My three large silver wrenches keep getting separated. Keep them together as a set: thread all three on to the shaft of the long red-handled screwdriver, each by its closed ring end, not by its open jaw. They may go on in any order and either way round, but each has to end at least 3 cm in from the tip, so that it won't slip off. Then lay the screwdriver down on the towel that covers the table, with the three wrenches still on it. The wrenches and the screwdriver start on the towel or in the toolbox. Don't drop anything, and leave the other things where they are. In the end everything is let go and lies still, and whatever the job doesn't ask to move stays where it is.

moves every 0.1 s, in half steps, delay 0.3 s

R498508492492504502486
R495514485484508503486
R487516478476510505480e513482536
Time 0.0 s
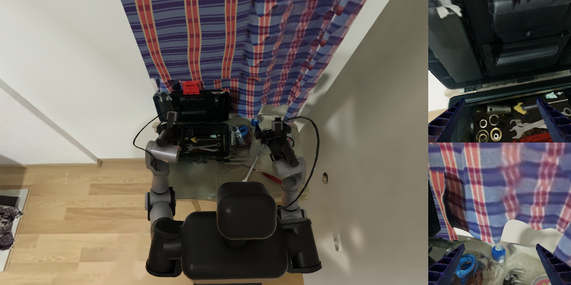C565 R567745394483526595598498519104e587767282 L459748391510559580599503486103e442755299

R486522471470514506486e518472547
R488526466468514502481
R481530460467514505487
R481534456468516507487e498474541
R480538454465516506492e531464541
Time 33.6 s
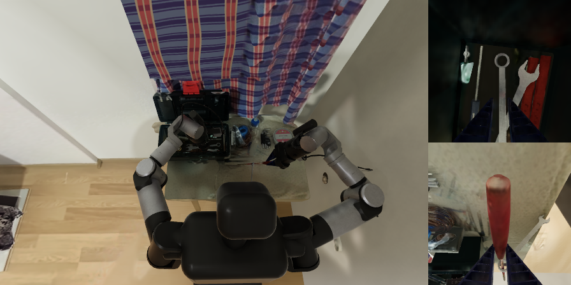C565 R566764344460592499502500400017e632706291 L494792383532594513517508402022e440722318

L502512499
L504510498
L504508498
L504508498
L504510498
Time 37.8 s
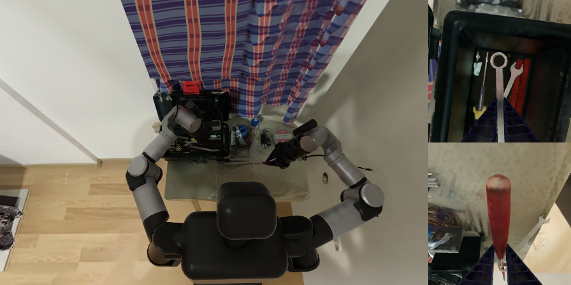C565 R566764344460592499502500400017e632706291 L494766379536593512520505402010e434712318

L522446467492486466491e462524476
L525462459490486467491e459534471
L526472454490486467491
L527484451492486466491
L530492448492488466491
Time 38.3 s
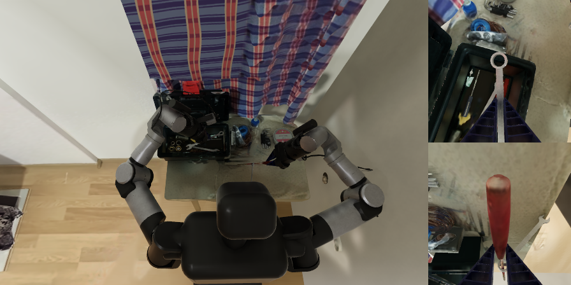C565 R566764344460592499502500400017e632706291 L500749371561578512532489406010e424713312

L530504443490488467491
L530508443490486467491
L531516440490486467491
L531518440490488467491
L531524440490488467491e485572427
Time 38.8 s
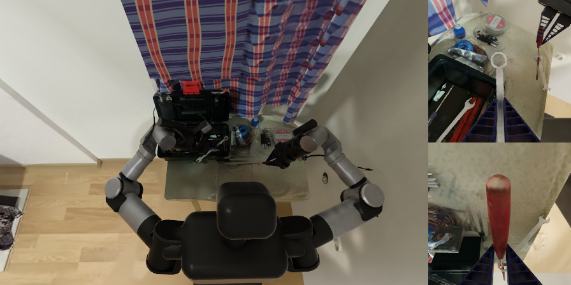C565 R566764344460592499502500400017e632706291 L507747358581557516539470413010e413725299

L531524445490486465491e493576421
L533526444490486465491
L530528448490486465491
L527526451490486465491
L522526458490486469491
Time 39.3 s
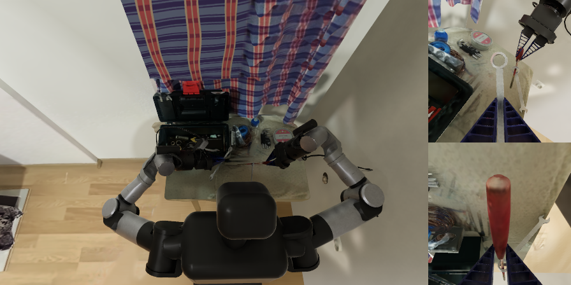C565 R566764344460592499502500400017e632706291 L516753342593528525537449422010e409742279

L515518471493492481491
L514514478494492483491
L514510482495492480491e535542443
L513514480493494481491e536538447
L507510488495492485491
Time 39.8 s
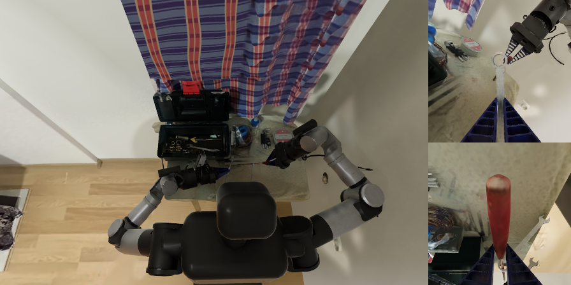C565 R566764344460592499502500400017e632706291 L520758335594511533532438428010e413754263

L504506494498494492491
L505504493497498495491
L507504492499498494491
L507508492498498492491
L507508492496498493491
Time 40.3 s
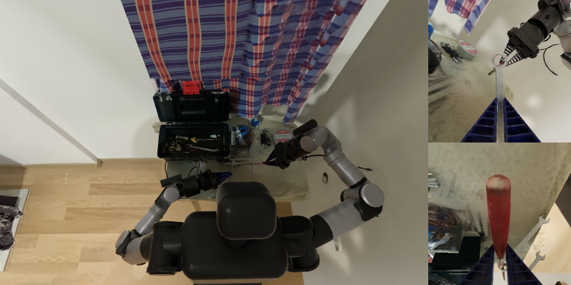C565 R566764344460592499502500400017e632706291 L523760332593502536528433432010e419760253

L506508490497498495491
L504504494
hold
hold
hold
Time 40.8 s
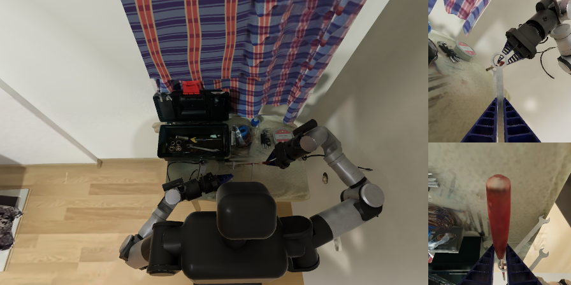C565 R566764344460592499502500400017e632706291 L524762330592498538526430433010e422763249

L503506501
L504514503
L504524505
L504528507
L505526506
L507520505
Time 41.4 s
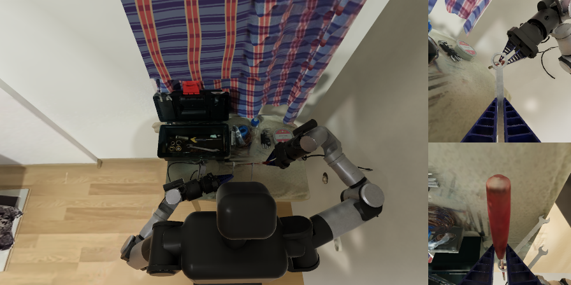C565 R566764344460592499502500400017e632706291 L524764330592497538526431433010e424764249

L512510503
L516502501
L521500501
L521500503
L530500503
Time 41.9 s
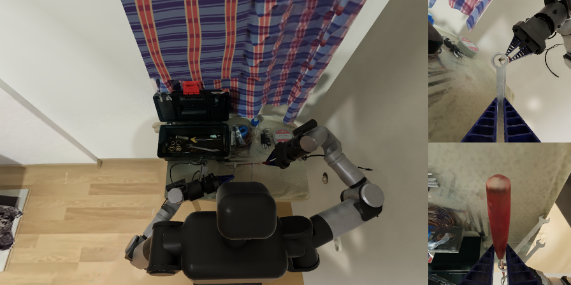C565 R566764344460592499502500400017e632706291 L527769331592498538526430433010e427766250

L538500506
L544500503e528516513
L542500504e529514510
L537500502
L529500504504500498491
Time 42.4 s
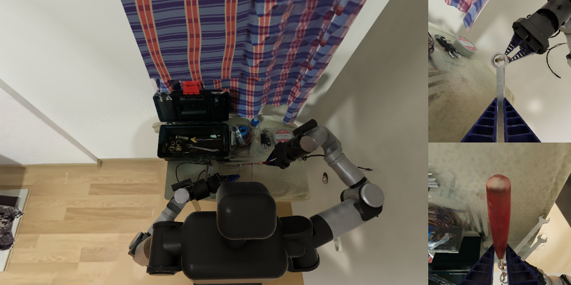C565 R566764344460592499502500400017e632706291 L535770332592498538526430433010e431768252

L524502504506500499491
L520502504
L515502504504500500491
L513500505504502500491
L510500502
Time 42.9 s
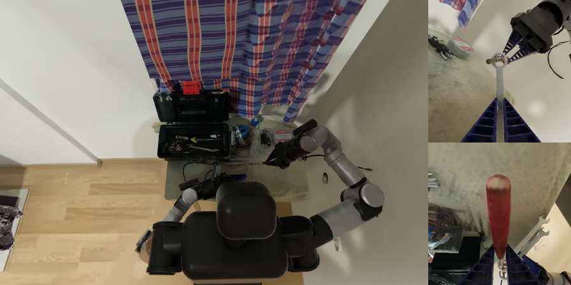C565 R566764344460592499502500400017e632706291 L542770333592496538526432431010e436770255

L510500502507502501491
L511502504512502501491
L511502504509502500491
L504500505
hold
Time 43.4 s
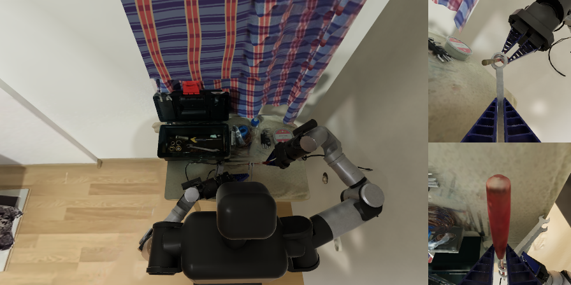C565 R566764344460592499502500400017e632706291 L544771333593495536525436427010e438771256

hold
hold
hold
L500498500500500500518
L500500500500500500518
L500500500500500500513
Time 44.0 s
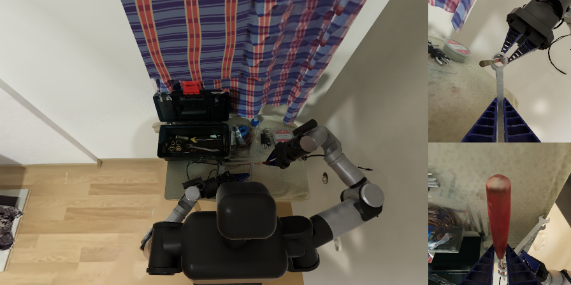C565 R566764344460592499502500400017e632706291 L545771334593494536525438426010e440772256

hold
hold
hold
hold
L493500499
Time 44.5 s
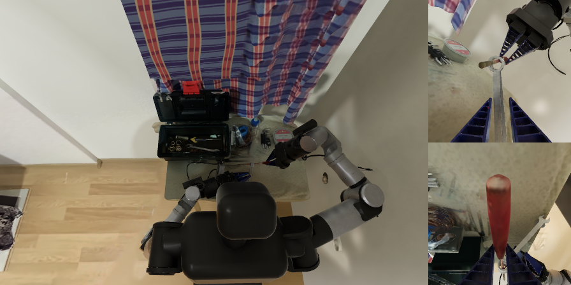C565 R566764344460592499502500400017e632706291 L545771334593494536525437426026e439771256

L487500500
L474500497
L467500496
L465496497
L470490497
L470490497493500504500
L470492497485500505500
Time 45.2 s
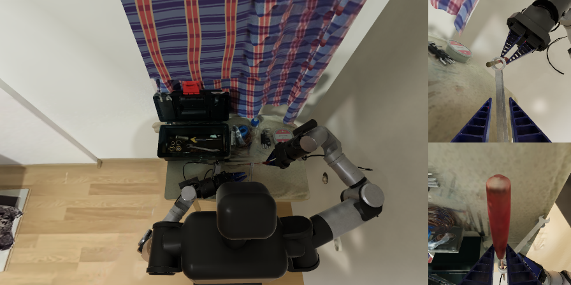C565 R566764344460592499502500400017e632706291 L539770333593494536524437426026e435770255

L468494502478498509500
L469492504470498512500
L470490503469500513500
L470490503469498513500e458468532
L469490509468496516500e469472528
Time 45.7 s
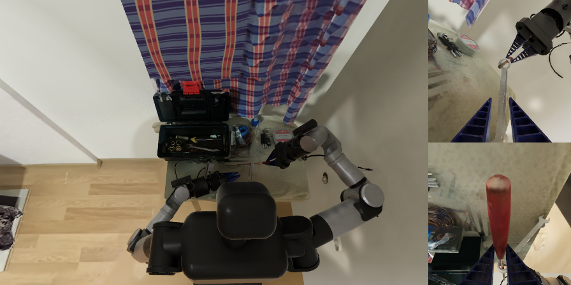C565 R566764344460592499502500400017e632706291 L530769334593507537530426440026e425765257

L469486513469494513500
L469484519469492513500
L471484523469492515500
L472478529471490514500
L471478532469490515500
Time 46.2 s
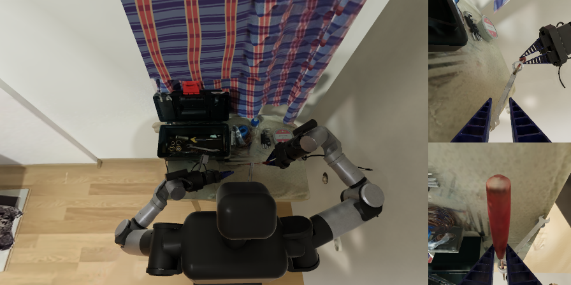C565 R566764344460592499502500400017e632706291 L522767337589530535541414469026e416756267

L469478537469488515500
L467476543471486514500
L467478543471484514500
L466478545470484517500
L467480547472482516500
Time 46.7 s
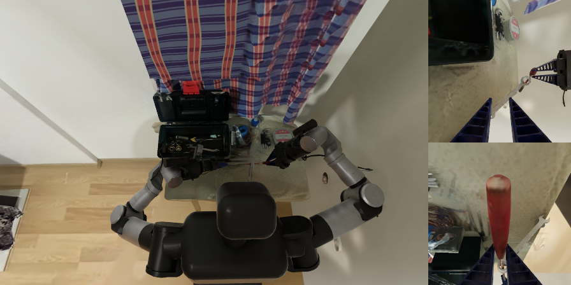C565 R566764344460592499502500400017e632706291 L514762345580551532554416501026e413746283

L468482549472480516500
L466488545472480516500
L466490548475480517500
L465498546473478518505
L466500548473476518505
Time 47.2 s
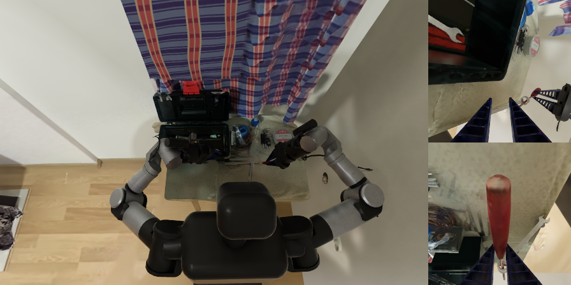C565 R566764344460592499502500400017e632706291 L506757356566570528562429533026e416734298

L468508544475476517500e535472541
L469514542477476516500e537476535
L469524537477474518500
L467530538477474518500
L469536533480474519500
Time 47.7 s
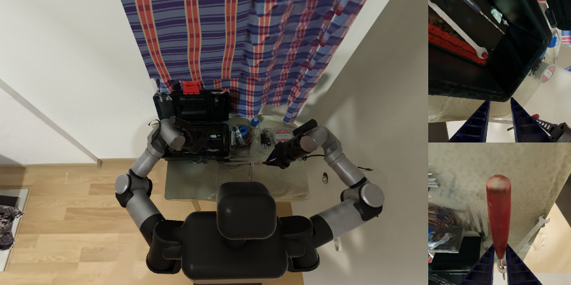C565 R566764344460592499502500400017e632706291 L497758368548585521561450561031e424725309

L468540531480472519500
L472544525481472520500
L471546523481470520500e537476522
L476546519484472521500e536476520
L475542517485474520500
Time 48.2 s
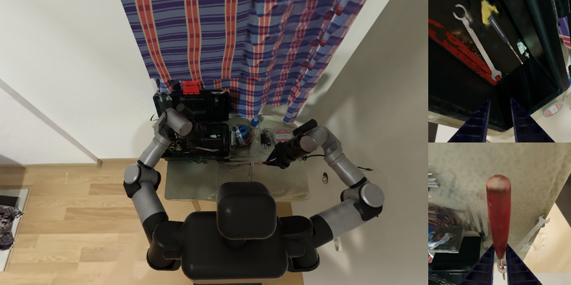C565 R566764344460592499502500400017e632706291 L489768376528595514549473583031e433720316

L486528507493484512500
L487524504495484512500
L487526502493482512500
L491526500493484512500
L490518503495490509500
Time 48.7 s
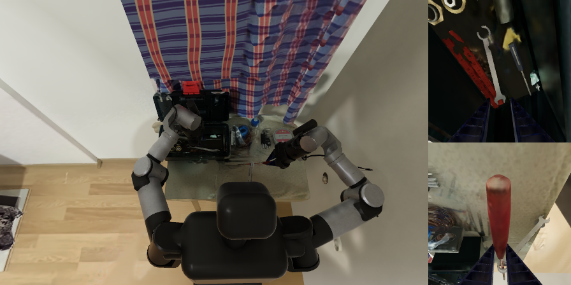C565 R566764344460592499502500400017e632706291 L484777380510599508531490594031e442716320

L494514501496494506500e511486504
L493514499498494505500e504486505
L490512503498494505500
L492512502498496505500
L496512500498496505500
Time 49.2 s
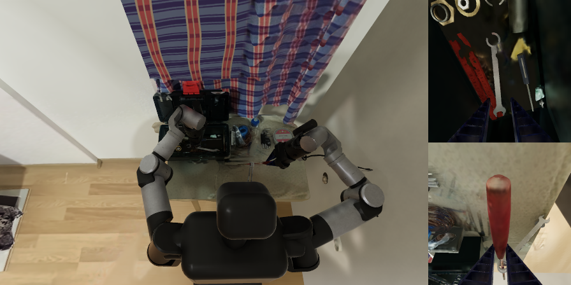C565 R566764344460592499502500400017e632706291 L483782380504600505524495597031e446715321

L496512500
L497506499
hold
hold
hold
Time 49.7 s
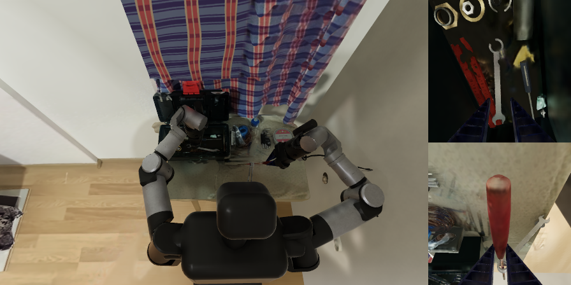C565 R566764344460592499502500400017e632706291 L481784380501600503521497598031e447715322

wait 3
L502504499498498501494
L507506496496498500494
L507504496
L507502496
L509506496496500502500
L509506496
L504506500
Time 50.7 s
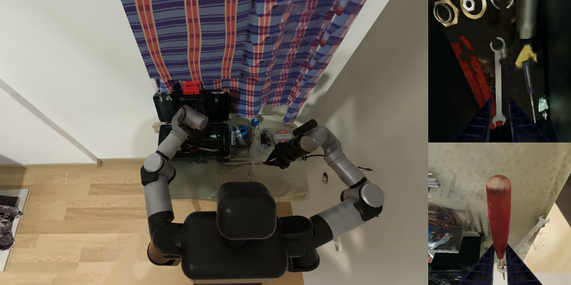C565 R566764344460592499502500400017e632706291 L482785379501600502520498598026e449716322

L500508500
L502510499
L502512499e500492500
L502512499e501492502
L495506503
